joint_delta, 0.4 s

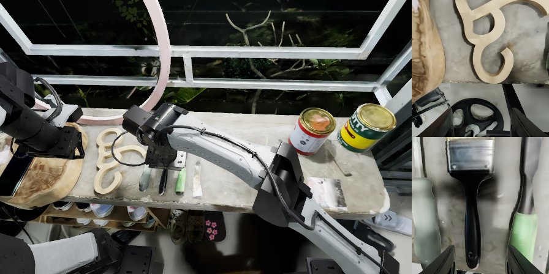R joints 63 152 149 -76 1 62, 254 187 73, 12 18 -98, 2 -98 -18, 41. L joints 26 75 72 -77 0 26, 216 404 193, 15 7 -99, 0 -100 -7, 48. Camera -17 33 629, 56 7 -83, 6 -100 -4

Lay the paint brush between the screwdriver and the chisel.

R549345436422631527502 L500500500500500500501
